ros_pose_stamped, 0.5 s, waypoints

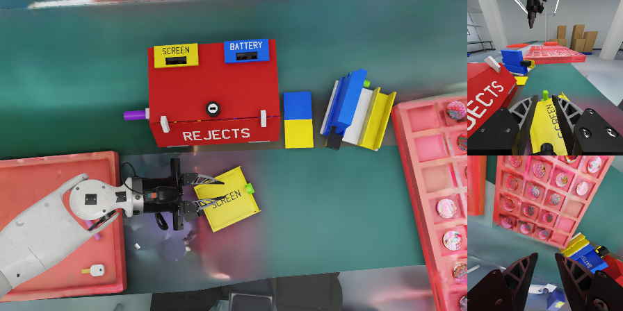R 444 -470 248, 15 9 -98, -50 87 0, 32. L 297 75 90, 5 -94 -34, -100 -5 0, 26. Camera 301 -1 868, 9 5 -99, 0 -100 -5
right_pose: {position: {x: 0.4443, y: -0.4701, z: 0.2477}, orientation: {x: -0.256, y: 0.963, z: 0.024, w: 0.085}}
right_gripper: {position: 0.0321}
left_pose: {position: {x: 0.2971, y: 0.0745, z: 0.0904}, orientation: {x: 0.594, y: -0.562, z: 0.417, w: 0.397}}
left_gripper: {position: 0.0256}

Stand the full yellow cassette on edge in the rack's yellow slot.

right_pose: {position: {x: 0.4442, y: -0.4703, z: 0.2475}, orientation: {x: -0.256, y: 0.963, z: 0.024, w: 0.085}}
right_gripper: {position: 0.0325}
left_pose: {position: {x: 0.2254, y: 0.1696, z: 0.0664}, orientation: {x: 0.730, y: -0.462, z: 0.426, w: 0.269}}
left_gripper: {position: 0.0267}
